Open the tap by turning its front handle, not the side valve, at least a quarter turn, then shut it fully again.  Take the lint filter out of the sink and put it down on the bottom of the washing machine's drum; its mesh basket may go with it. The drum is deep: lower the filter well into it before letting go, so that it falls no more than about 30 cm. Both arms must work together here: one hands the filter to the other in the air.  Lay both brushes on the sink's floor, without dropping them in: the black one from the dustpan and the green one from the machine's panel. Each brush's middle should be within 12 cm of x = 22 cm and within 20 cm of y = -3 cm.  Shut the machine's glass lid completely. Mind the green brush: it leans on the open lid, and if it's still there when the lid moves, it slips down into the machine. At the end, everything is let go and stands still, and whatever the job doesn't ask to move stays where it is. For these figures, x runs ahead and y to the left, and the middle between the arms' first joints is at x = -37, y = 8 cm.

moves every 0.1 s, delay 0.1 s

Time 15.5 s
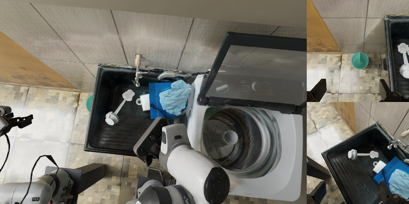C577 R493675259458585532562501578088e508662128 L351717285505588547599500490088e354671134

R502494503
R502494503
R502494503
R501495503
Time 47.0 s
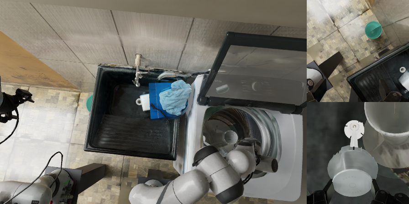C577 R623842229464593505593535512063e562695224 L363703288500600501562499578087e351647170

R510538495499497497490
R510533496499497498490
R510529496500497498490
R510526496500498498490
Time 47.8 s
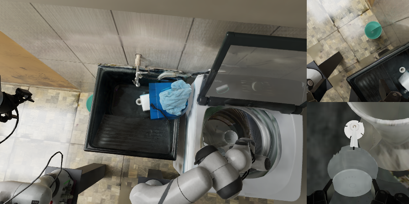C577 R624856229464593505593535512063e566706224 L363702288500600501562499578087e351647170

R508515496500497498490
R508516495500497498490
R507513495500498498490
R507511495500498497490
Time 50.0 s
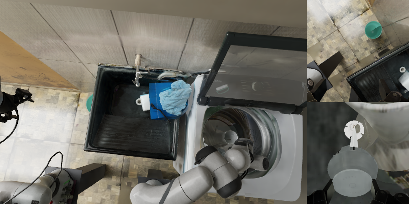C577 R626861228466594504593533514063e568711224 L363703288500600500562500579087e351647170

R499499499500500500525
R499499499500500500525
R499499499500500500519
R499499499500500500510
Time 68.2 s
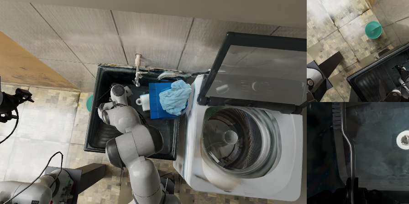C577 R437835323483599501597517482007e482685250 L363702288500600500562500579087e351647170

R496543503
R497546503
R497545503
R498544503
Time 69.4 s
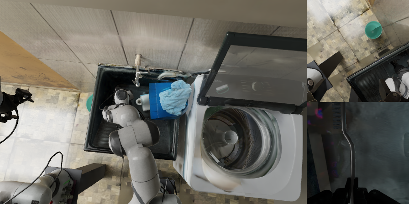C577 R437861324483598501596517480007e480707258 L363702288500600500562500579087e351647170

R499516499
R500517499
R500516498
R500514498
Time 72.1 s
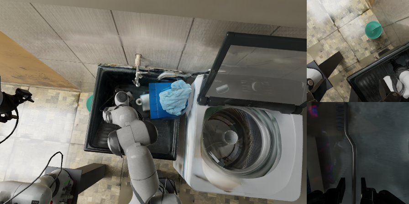C577 R436863325483598504597518481030e478707257 L363702288500600500562500579087e351647170

R500418491
R501412484497501499500
R504412477496501499500
R508415470495501499500
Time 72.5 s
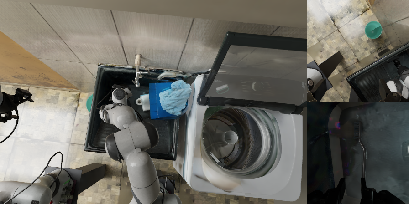C577 R435842327482598507597519482030e479692252 L363702288500600500562500579087e351647170

R512418465495501499500
R517421459495501499500
R520423456496501499500
R523425452496501499500
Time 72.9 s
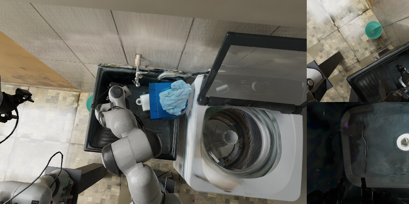C577 R437820321483598506597518483030e482674242 L363702288500600500562500579087e351647170

R520445460496501500500
R521446460496501500500
R521444459497501500500
R523437457
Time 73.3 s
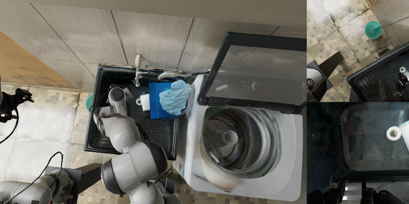C577 R442805313483598505597518481030e486660229 L363702288500600500562500579087e351647170

R524430455498499500516
R525426453498499500516
R520444463498499500514
R520444463
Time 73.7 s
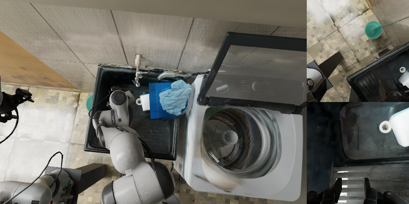C577 R447787303483598505596518480046e490650213 L363702288500600500562500579087e351647170

R520444462
R522438459
R523431458
R519447466
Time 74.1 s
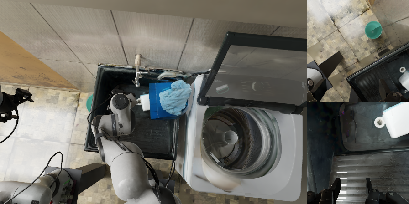C577 R451772295483598503596518480046e493645197 L363702288500600500562500579087e351647170

R513465476
R509484484
R506495490
R505499494
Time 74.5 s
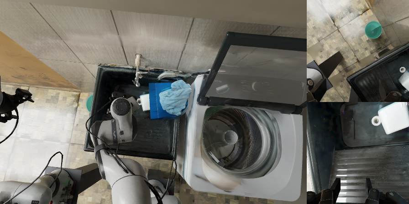C577 R454764290483598505597518481046e495643185 L363702288500600500562500579087e351647170

R504498496
R503496498
R501496499
R500495500
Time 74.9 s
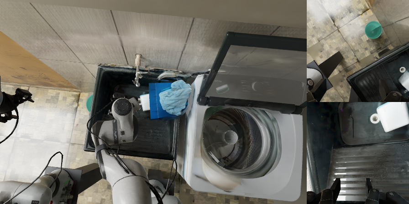C577 R455764289483598503597517481046e495643185 L363702288500600500562500579087e351647170

R498496500
R498497501
R498498501
hold
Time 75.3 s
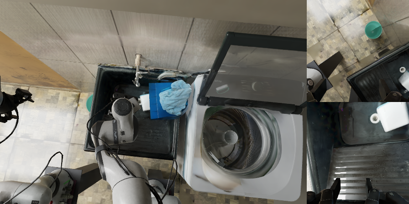C577 R455763288483598503597518481046e495643184 L363702288500600500562500579087e351647170

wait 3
R502501503500500499500e500500504
R508501511499497497500e501501512
R519500523498493494500e501502524
R536502538498489490500e502504539
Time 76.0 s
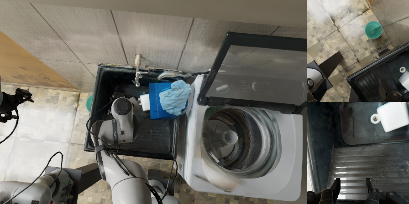C577 R456762290484599502597516483046e495643186 L363702288500600500562500579087e351647170

R555505553496486485500e502507554
R575510563495484480500e500512567
R595513571493484474500e497517576
R614513574491484468500e493523581
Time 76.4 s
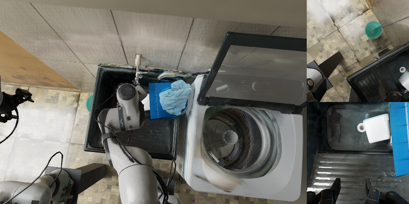C577 R476761303500600498600500496046e496644197 L363702288500600500562500579087e351647170

R584512556493488475500e492520564
R594507556492488472500e489525563
R608496554490488466500e486529562
R629481556488488459500e484534563
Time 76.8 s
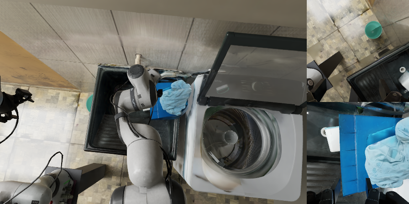C577 R503762316523597492597477507046e496649211 L363702288500600500562500579087e351647170

R596483545491492468500e486528549
R593474543491493467500e484530548
R588463540491493465500e483531544
R586452538490493463500e482532541
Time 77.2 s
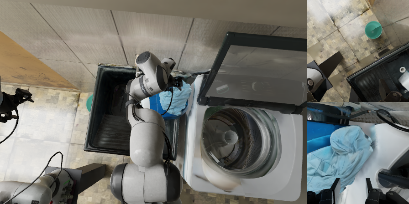C577 R540754327556581485582446518046e494656225 L363702288500600500562500579087e351647170

R572452535491494467500e483530536
R548463529494495474500e485524528
R524477522496496483500e487518519
R508488517498496489500
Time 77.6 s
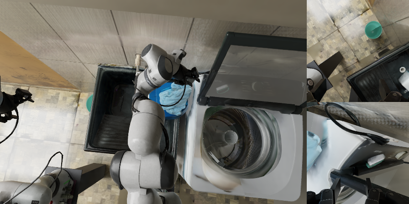C577 R558744333573565481568431524046e492661232 L363702288500600500562500579087e351647170

R501493513498496492500
R500494511499496493500
R501495510499496494500
R501495509499496494500
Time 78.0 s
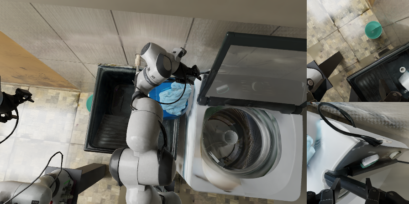C577 R559742334576562481565428525046e491663234 L363702288500600500562500579087e351647170

R500497508499497496500
R499499506500498497500
R500500504
R501500502
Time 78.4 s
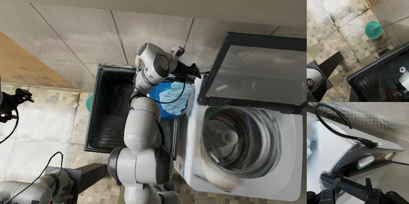C577 R559741336579558482561426528046e489664235 L363702288500600500562500579087e351647170

hold
hold
hold
hold
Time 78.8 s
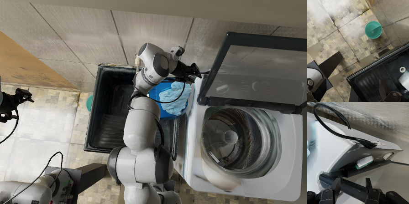C577 R559741336580558482560425528046e489664235 L363702288500600500562500579087e351647170

hold
R512504499503505497500
R524506498505510494500
R536509498506514491500
R542510498506516489500
R541511497506516488500
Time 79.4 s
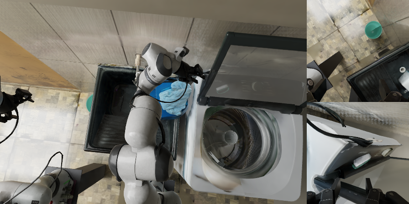C577 R568742335581554478558421518046e490667238 L363702288500600500562500579087e351647170

R538510496505516488500
R534508495504514490500
R532506495504513491500
R531504495503510494500
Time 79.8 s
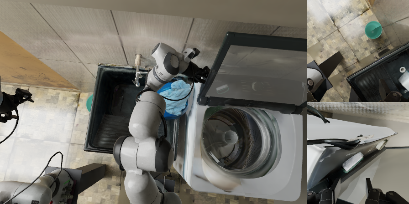C577 R579745334583547470551414507046e492674244 L363702288500600500562500579087e351647170

R530503495502507496500
R530502495501505498500
R530502495501504499500
R531502497
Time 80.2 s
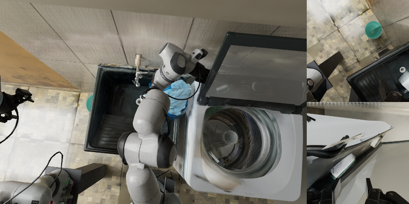C577 R589745332583544466548412503046e495677247 L363702288500600500562500579087e351647170

R532503499
R532503499
R533503500
R533503500
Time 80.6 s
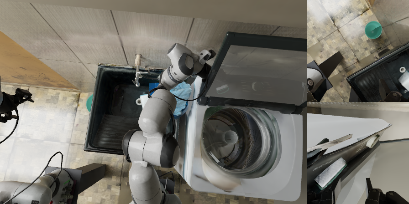C577 R598745331583544465547412501046e498679248 L363702288500600500562500579087e351647170

R533503500
R531503500
R528503501
R524503501
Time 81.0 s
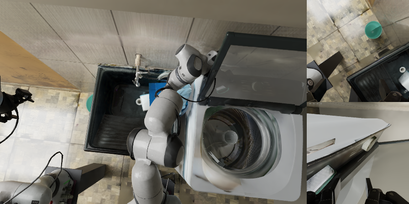C577 R608745329583544465547412501046e502680249 L363702288500600500562500579087e351647170

R521502502
R516502502
R513502503
R509502503
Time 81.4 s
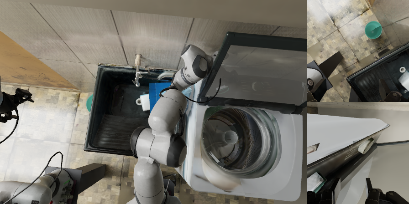C577 R613745329583544465547412501046e504681250 L363702288500600500562500579087e351647170

R506503503
R504503503
R503503502
R502504501
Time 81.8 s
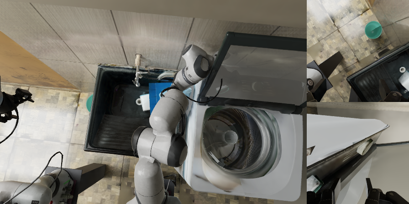C577 R614745329583544465547412502046e505682250 L363702288500600500562500579087e351647170

R500505500
R499507500
R499508500
R499509500
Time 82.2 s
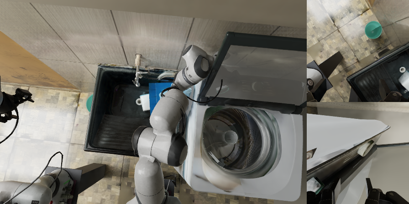C577 R615747330583544466547412503046e505682250 L363702288500600500562500579087e351647170

R499510499
R499509499
R498508499
R498506499
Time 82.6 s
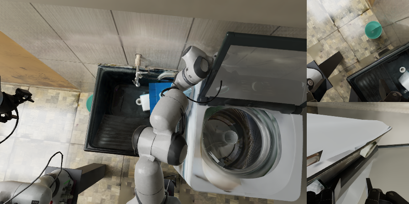C577 R615749330583543466547412504046e505683251 L363702288500600500562500579087e351647170

R498505499
R498505499
R498505499
R498504499
R498504499
R498504499
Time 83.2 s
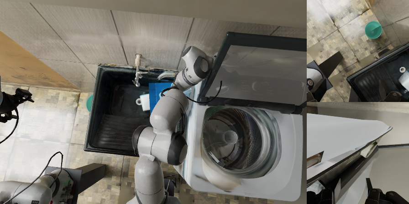C577 R615749330583543466547412503046e505683251 L363702288500600500562500579087e351647170

R498504499
R498504499
R498504499
R498503499
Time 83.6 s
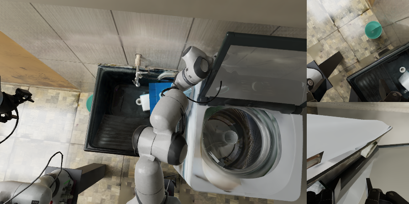C577 R615749330583544466548412502046e505683251 L363702288500600500562500579087e351647170

R498503499
R498503499
R498503499
R498503499
R498502499
R498502499
R498502499
R498502499
R498502499
R498502499
R497502500
R497502500
R492502501500499501500
R487502501500498501500
R482502501500497501500
R478502501500496501500
R473502502500496500500
R471502502500496500500
R470502503499496499500
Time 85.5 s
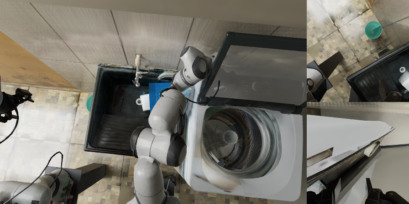C577 R610749330583546467549413503046e503681250 L363702288500600500562500579087e351647170

R470502502499496499500
R470502502499497498500
R470502502500497498500
R470502502500497498500
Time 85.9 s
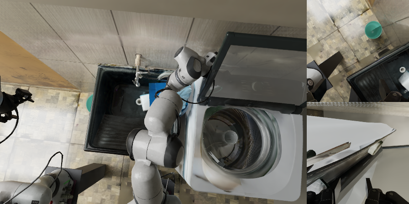C577 R603749331583546469549413504046e500678248 L363702288500600500562500579087e351647170

R470502502500497498500
R470502502499497498500
R472502502499498498500
R476502502
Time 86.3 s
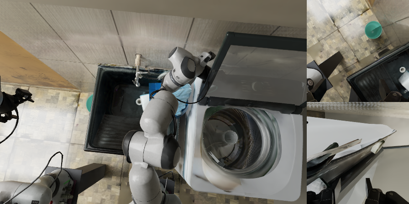C577 R596749332584546471549413505046e497677247 L363702288500600500562500579087e351647170

R479502501500498498500
R482502501
R483502501
R483502502
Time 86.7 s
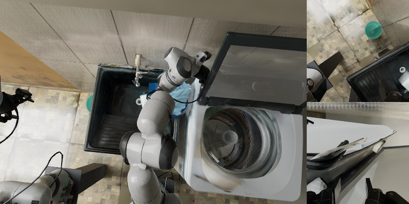C577 R593749332584546471549413505046e495676246 L363702288500600500562500579087e351647170

R483502502499498499500
R483502502499497498500
R486502502
R489502501
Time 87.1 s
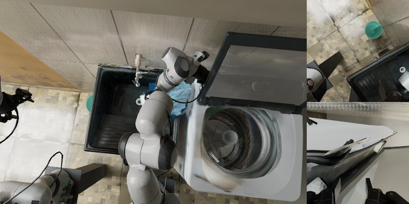C577 R590749333584546472549413506046e495675246 L363702288500600500562500579087e351647170

R492502501
R494502500
R494502500
R494502500
R494502500
R494502500
R494502500
R494502500
R494502500
R494502500
R494502500
R497498500500499498476
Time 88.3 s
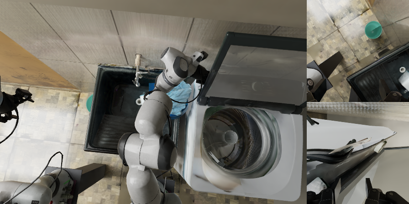C577 R589749333584546472549413506046e494675246 L363702288500600500562499579087e351647170

R500495500500499498476
R500492501500499498478
R503485502500499498489
R499483502498497504500
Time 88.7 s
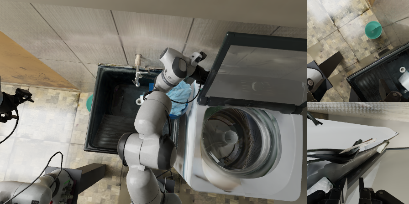C577 R587751333584546473550414506022e494675245 L363702288500600500562499579087e351647170

R493482501496495511500
R488482501494494518500
R484483500493493521500
R484484500492492523500
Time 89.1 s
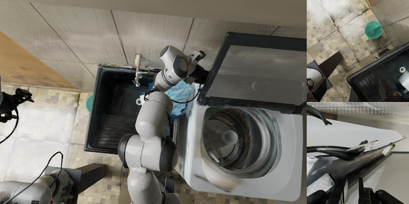C577 R583751334577558474562422512022e496672243 L363702288500600500562499579087e351647170

R485485500492492522500
R487488498491492522500
R489490495491492521500
R491492493490493519500
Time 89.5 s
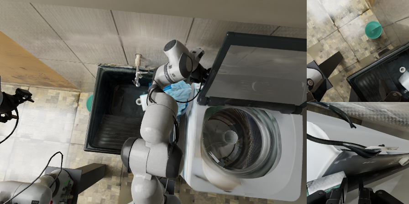C577 R576751335564573477576439520022e499668240 L363702288500600500562499579087e351647170

R493493491491494517500
R495492492491495514500
R500491493493496508500
R501490493493496507500
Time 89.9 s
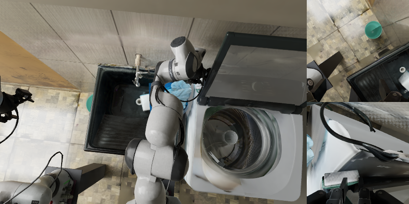C577 R571753334550583476586457529022e503667239 L363702288500600500562499579087e351647170

R501491493493497507500
R500492492493497508500
R501492492493497509500
R504491493494497506500
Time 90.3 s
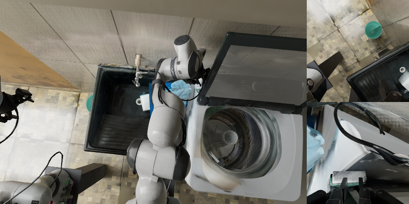C577 R568754334544586475588465533022e504667239 L363702288500600500562499579087e351647170

R507490494495498503540
R509490495496499500540
R509490495496499499540
R509490495496500499540
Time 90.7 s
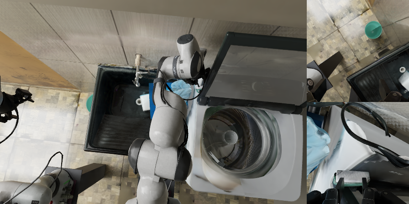C577 R567754333540588474589470535043e505667239 L363702288500600500562500579087e351647170

R510490494496500499540
R510492496497500499536
R508495498498500498526
R506498500499500498517
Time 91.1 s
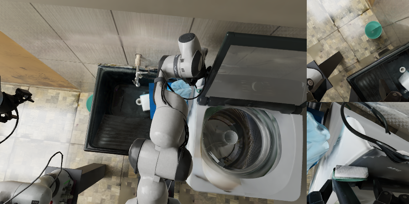C577 R569751332539588472589472536080e506668239 L363702288500600500562499579087e351647170

R504501501499500498508
R502501501
hold
hold
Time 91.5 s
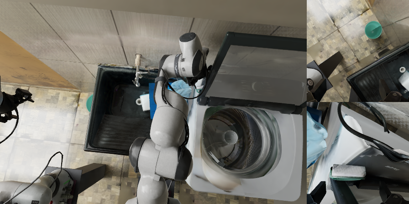C577 R570752332540587471589471536088e506668240 L363702288500600500562499579087e351647170

hold
R500498499
R501498499
R501499499
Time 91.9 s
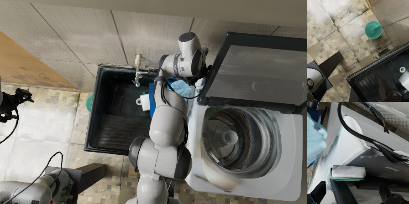C577 R570752332540587471589471536088e506669240 L363702288500600500562499579087e351647170

hold
hold
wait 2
R498506496500505499500
R497512493499509498500
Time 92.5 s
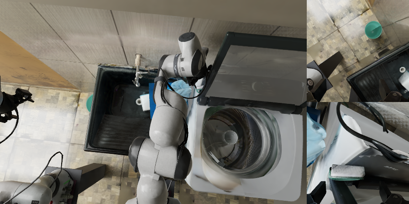C577 R570751332541587471589470536088e506669240 L363702288500600500562499579087e351647170

R497518492499512498500
R498523493499512497500
R501525497500509498500
R503525500501506499500
